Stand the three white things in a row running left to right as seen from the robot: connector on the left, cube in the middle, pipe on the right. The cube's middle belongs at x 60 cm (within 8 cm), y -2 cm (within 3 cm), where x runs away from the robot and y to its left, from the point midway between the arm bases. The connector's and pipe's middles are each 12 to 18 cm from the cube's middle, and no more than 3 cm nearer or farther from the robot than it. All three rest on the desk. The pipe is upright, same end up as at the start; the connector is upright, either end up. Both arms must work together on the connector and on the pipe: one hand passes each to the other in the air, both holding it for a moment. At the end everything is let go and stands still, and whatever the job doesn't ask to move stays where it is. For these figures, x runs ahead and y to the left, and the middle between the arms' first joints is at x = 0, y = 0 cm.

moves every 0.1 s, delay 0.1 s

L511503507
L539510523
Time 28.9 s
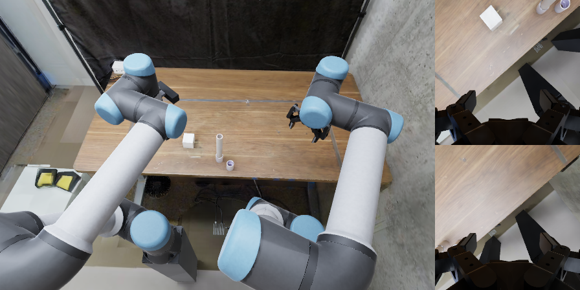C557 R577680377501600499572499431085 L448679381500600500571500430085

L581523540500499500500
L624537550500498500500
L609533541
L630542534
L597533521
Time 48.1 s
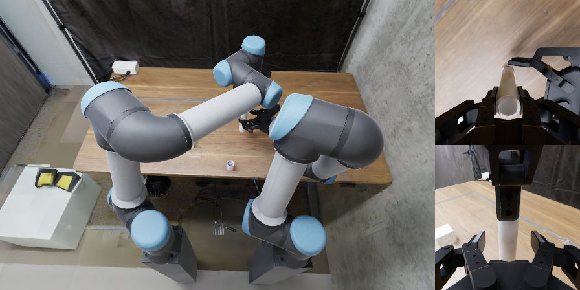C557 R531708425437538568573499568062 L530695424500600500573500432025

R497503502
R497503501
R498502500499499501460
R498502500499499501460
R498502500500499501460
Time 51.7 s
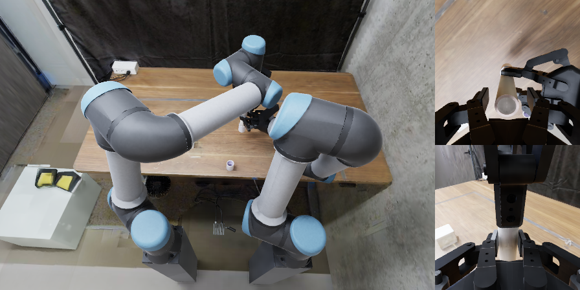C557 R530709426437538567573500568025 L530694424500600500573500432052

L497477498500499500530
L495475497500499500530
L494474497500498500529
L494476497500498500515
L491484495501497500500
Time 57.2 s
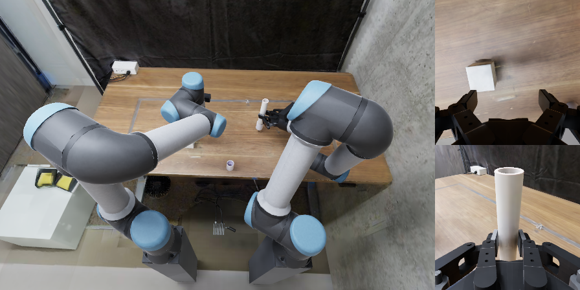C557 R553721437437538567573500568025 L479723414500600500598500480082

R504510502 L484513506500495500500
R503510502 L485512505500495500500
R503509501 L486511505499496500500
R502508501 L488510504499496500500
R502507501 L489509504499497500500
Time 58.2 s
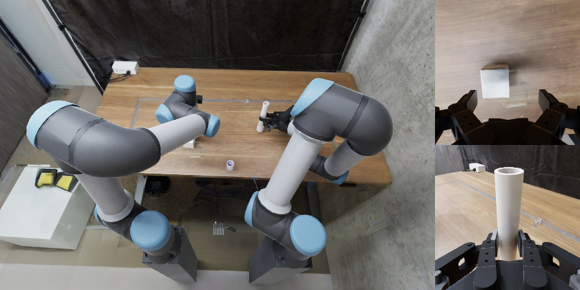C557 R555726438437538567573500568025 L471729417500600500599500487082

R500502501 L494505502500498501500
R500502501 L494505502
L494504502500498501500
R500501500 L495504502
L495504502
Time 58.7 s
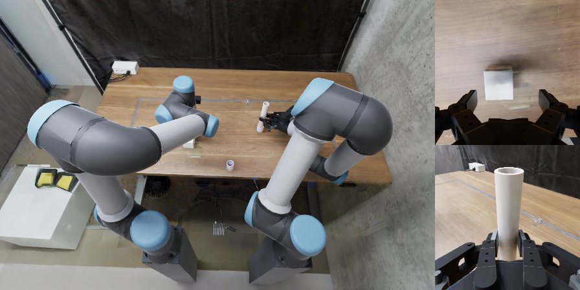C557 R555726438437538567573500568025 L470730418500600500599500489082

R500501500 L496504502500498500500
L496503501
L496503501
R500501500 L496503501
L496503501
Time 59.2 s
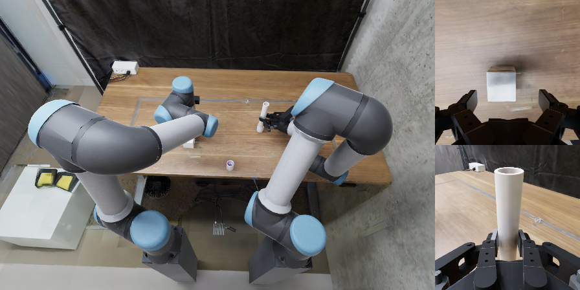C557 R555726438437538567573500568025 L469731418500600500600500490082

R500501500 L496503501
R500501500 L496503501499499500500
R500501500 L496503501
R500501500 L496503501
L497502501
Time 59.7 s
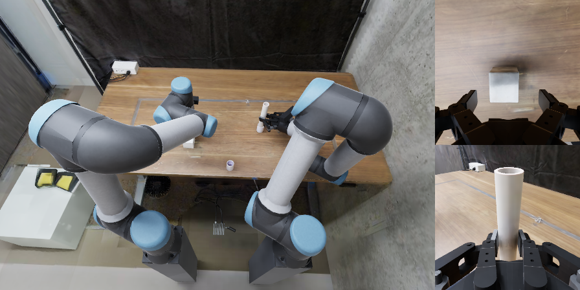C557 R555727438437538567573500568025 L468732418500600500600500491082

L498502501
L499501501
hold
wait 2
R500500500500500500535 L500505500
R500500500500500500535 L499511499
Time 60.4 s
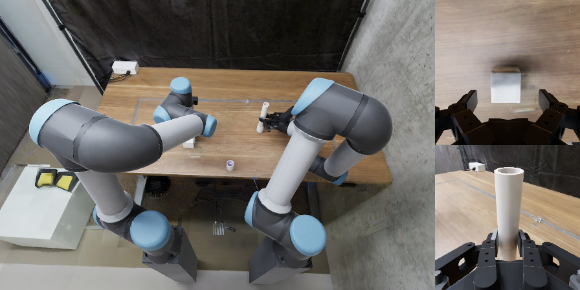C557 R555727438437538567573500568025 L467733418500600499600500491082

R500500500500500500535 L498514498
R502499499500500500535 L498518496
R503498497500500500535 L498521496
R505497495500500500520 L498523496
R506496494500500500505 L498524496
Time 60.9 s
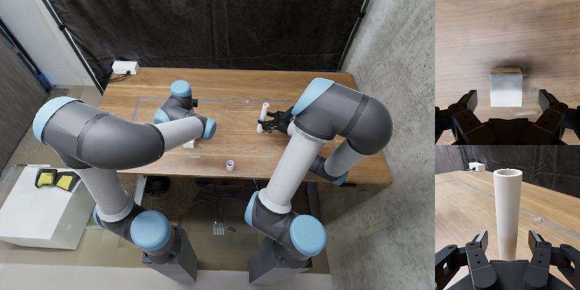C557 R555727438437538567573500568058 L467737418500600500600500491082

R506496494 L498523496
R505496494 L498522496
R505496494 L498520496
R504496495 L498516497
R505496494 L499513498
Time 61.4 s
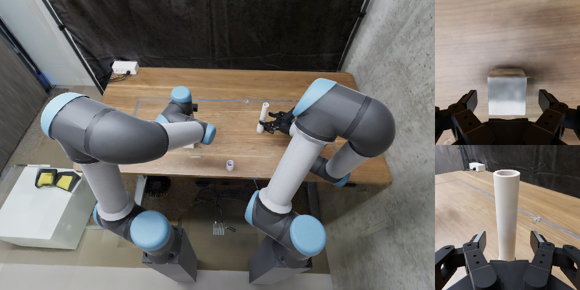C557 R557726436437538567573500568060 L466743417500600500600500491082

R506495493 L499510498
R506495492 L499509499
R506495492 L499507499
R506495492 L500507499
R506495493 L500506499
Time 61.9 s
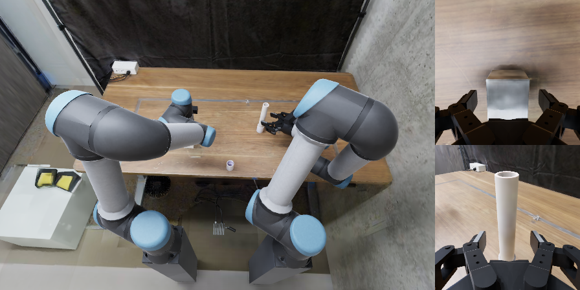C557 R559725434437538567573500568060 L466746417500600500600500491082

R506495493 L500505498
R505495494 L500505498
R504496494 L500504498
R504496495 L500504499
R503497495 L500504499
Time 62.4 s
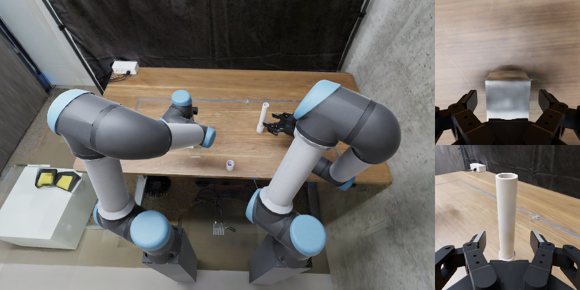C557 R560724432437538567573500568060 L466748417500600500600500491082

R503497496 L500504499
R503497496 L500503499
R503497496 L500503499
R503497496 L500503499
R502497496 L500503498
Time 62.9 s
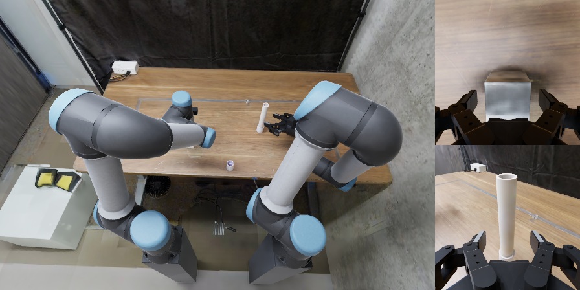C557 R562723431437538567573500568060 L466748417500600500600500491082

R502497497 L500503498
R502497497 L500502498
R502498497 L500502499
R502498496 L500501499
R502498496
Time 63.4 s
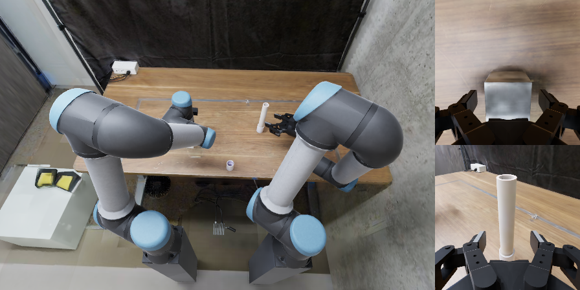C557 R562723430437538567573500568060 L466749417500600500600500491082

R502497496
R501498497
R501498498
R500498499
hold
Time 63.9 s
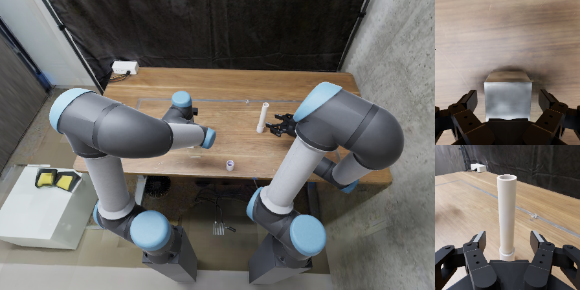C557 R563723430437538567573500568060 L466749417500600500600500491082

hold
L500500499500500500460
L500500499500500500460
L500500500500500500460
hold
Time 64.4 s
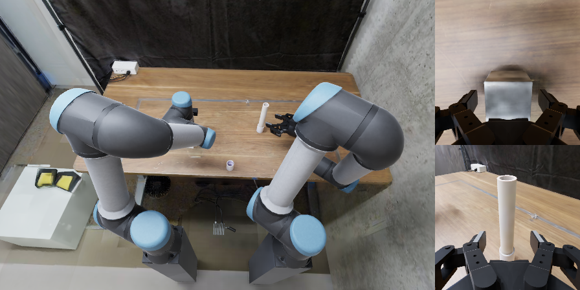C557 R563722430437538567573500568060 L466749417500600499600500491074

L500500500500500500460
L500500500500500500460
L500500500500500500460
L500500500500500500460
L500500500500500500460
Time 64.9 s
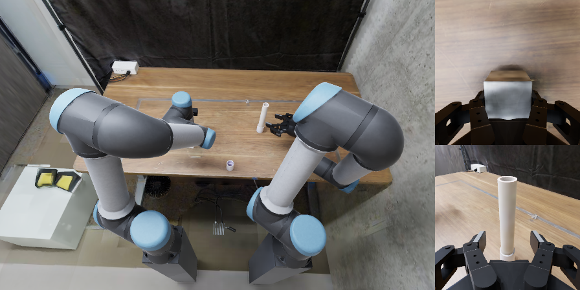C557 R563722429437538567573500568060 L466749417500600499600500491047

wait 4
L501493501
L502486501
L514478506
L527471512
L531475514
L532481515
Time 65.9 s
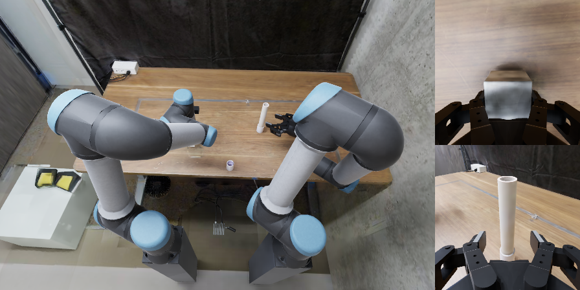C557 R563722429437538567573500568060 L468746417500600499600500491047

L529487514501499500490
L527492512
L525495512
L524497511
L524497511
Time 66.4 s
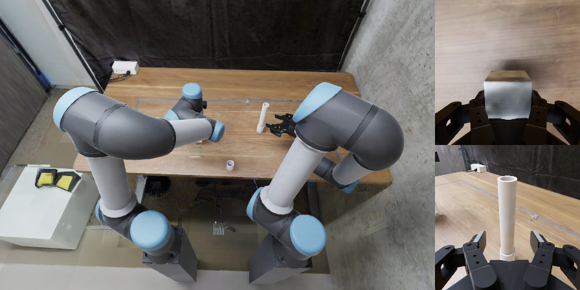C557 R563722429437538567573500568060 L477742421500600499600500492047

L522498511
L522498511500499500490
L522498511
L522499511
L523499510
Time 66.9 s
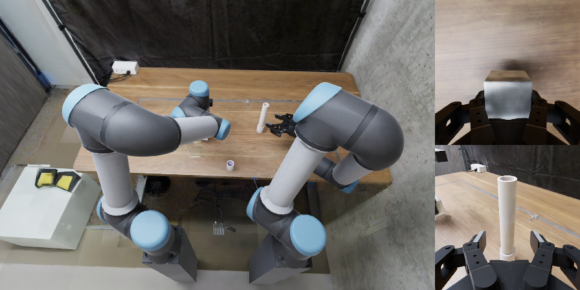C557 R563722429437538567573500568060 L484742424500600499600500492047

L523499510
L524499510
L524499511500499500490
L523499511
L523498511
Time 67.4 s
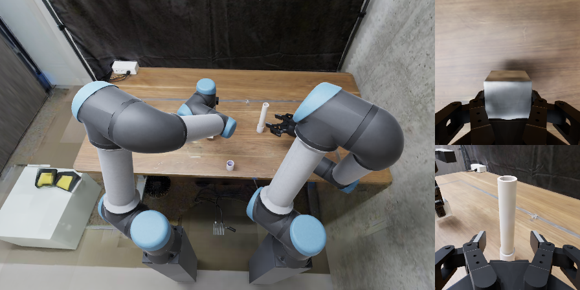C557 R563722429437538567573500568060 L491742427500600499600500493047

L523498510
L523498510
L523499510500499500490
L524499511
L524499511
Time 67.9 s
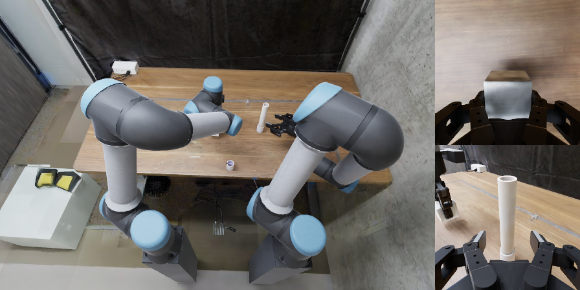C557 R563722429437538567573500568060 L497741429500600499600500494047

L524499511
L523499510500499500490
L523499510
L523500510
L523501510
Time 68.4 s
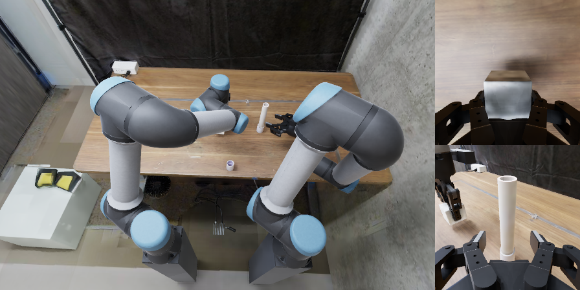C557 R563722429437538567573500568060 L504741432500600499600500495047

L523501510500499500490
L522501510
L521501510
L520501509
L518501508
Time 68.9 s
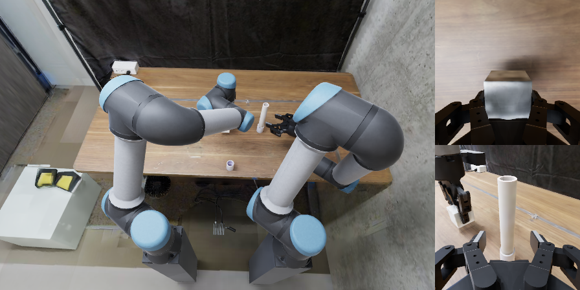C557 R563722429437538567573500568060 L511742435500600499600500495047

L515501507
L512503506
L510505505
L509506504500499500490
L508507504
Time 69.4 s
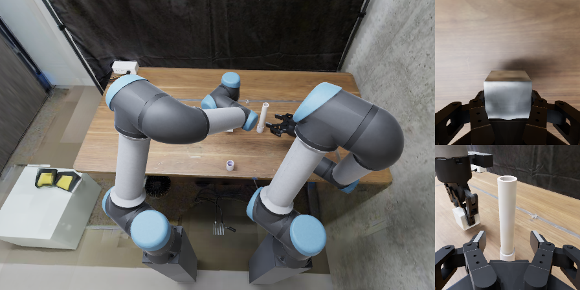C557 R563722429437538567573500568060 L515743437499600499600501496047

L507507504
L507506504
L506505504
L506505503
L506504503
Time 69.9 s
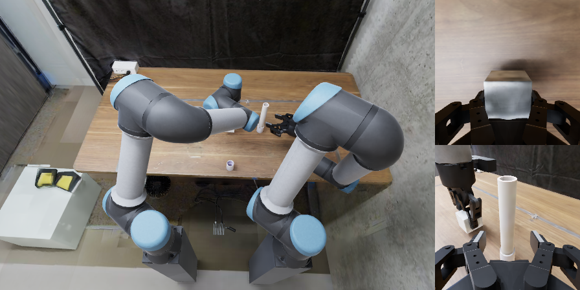C557 R563722429437538567573500568060 L516745437499600499600501496047

L505504503
L505504503
L505503503
L504502503
L503502502
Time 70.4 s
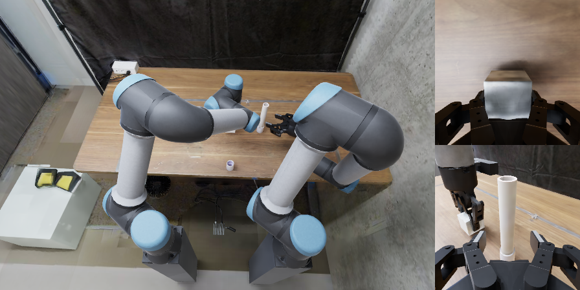C557 R563722429437538567573500568060 L518746438499600499600501496047

L503502502
L502503502
L502503502
L502503502
L501503501
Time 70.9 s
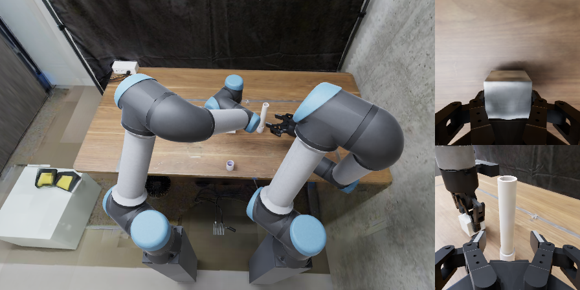C557 R563722429437538567573500568060 L518747438499600499600501496047

L501504501
L501504501
L501504501
L501503501
L501502500
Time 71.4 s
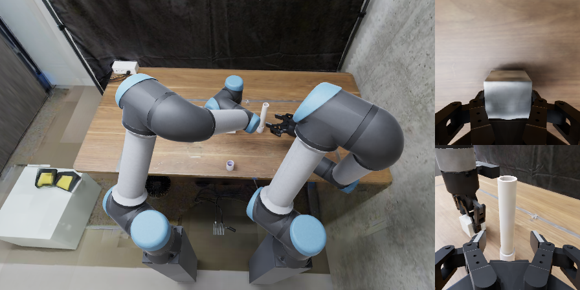C557 R563722429437538567573500568060 L518748438499600499600501496047

hold
hold
hold
R498501497498502500506 L500500500501500500527
R495502494496503499506 L500500500501500500527
R491503490493506499506 L500496500500500500527
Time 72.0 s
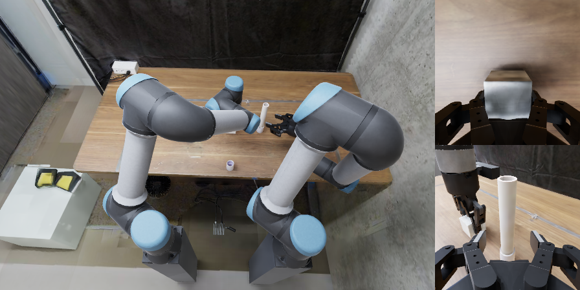C557 R563722429437538568573500568060 L518749438500600499600500496047

R487504487491508498506 L500491501500500500527
R485504485489509498500 L500486501500500500521
R485503485489509498500 L500484501500500499507
R487503486490509498500 L500480501
R488503487491508498500 L500477501
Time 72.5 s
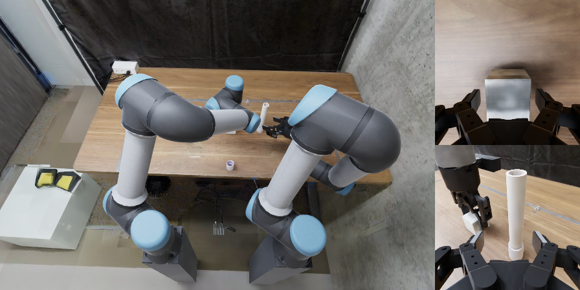C557 R559723426442545568578505562066 L518747438499600499600501496074

R489503488491508498500 L499474502502500499500
R489502489492507498500 L499472502
R489502489492507498500 L499471502502500498500
R489502489492507498500 L499470502
R491502490493506498500 L499473501
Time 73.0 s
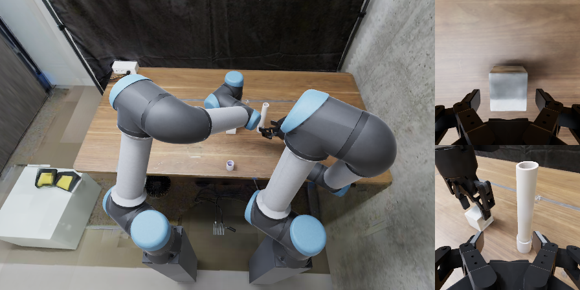C557 R556724422449553568583509555066 L518741438500600500600500496075

R490502489492507498500 L498473500503500496492
R489503488491507498500 L496474499505501495492
R487503487490508498500 L494473499506501493492
R486504485489509498500 L493473498507501492490
R487503486490508498500 L493476498507501492500
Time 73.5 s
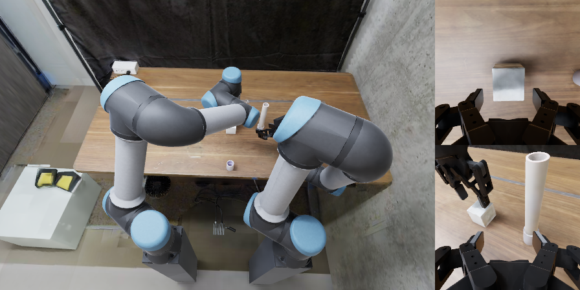C557 R552725419455560566587512548066 L518734437504600503600496496067

R486504485489509498500 L492477497508501491500
R486504485489510498500 L491477496509501489500
R485504484488510498500 L490477496510501488500
R484504483488511498500 L490477495510502487500
R483504482487511497500 L489476495511502487500
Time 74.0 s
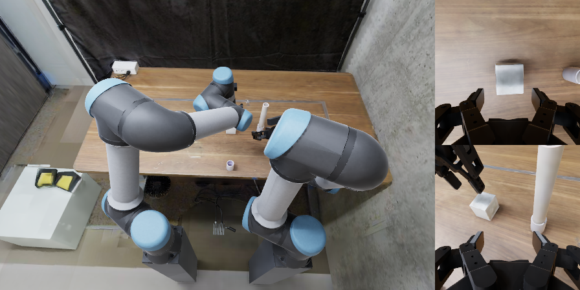C557 R548726415462568563591515539066 L515728436514598511599486494065

R483504482487511497500 L489476495511502487500
R483505481487511497500 L489476494511502487500
R484504482487511497500 L489476494511502487500
R484504482487511497500 L489476494511501486500
R484504483487511497500 L489476494511501486500
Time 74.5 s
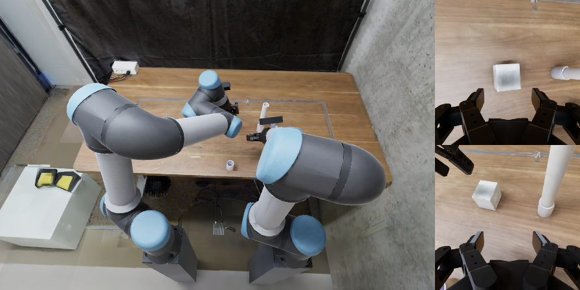C557 R543728410471577556595517526066 L513722434528594520596474490065

R484503483487511497500 L489476494512501486500
R484503483487511498500 L489477494511502487500
R484503483488511498500 L488477494512502487500
R483503482488511498500 L488476494511502487500
R483503482487511497500 L488476494512502486500
